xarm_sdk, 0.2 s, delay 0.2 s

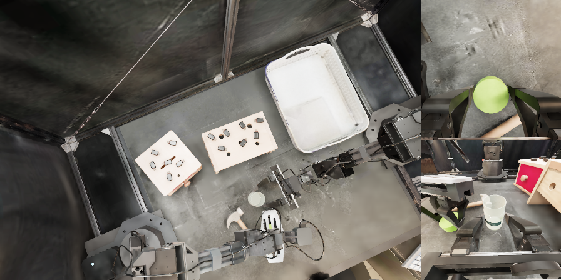R -6 69 38, -2 97 -25, 100 2 0, 46. L -121 68 21, -10 -26 -96, -95 31 2, 48. Camera 77 207 1058, 15 -7 -99, -40 -92 0
right.set_servo_cartesian([-6.0, 68.7, 37.8, -179.3, -75.6, 90.3])
right.set_gripper_position(658)
left.set_servo_cartesian([-121.5, 67.7, 21.4, 179.1, -16.2, -107.8])
left.set_gripper_position(689)

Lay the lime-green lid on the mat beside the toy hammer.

right.set_servo_cartesian([-6.3, 67.1, 34.4, -179.3, -74.6, 90.1])
right.set_gripper_position(10)
left.set_servo_cartesian([-121.6, 74.0, 15.7, 179.0, -15.2, -107.9])
left.set_gripper_position(67)
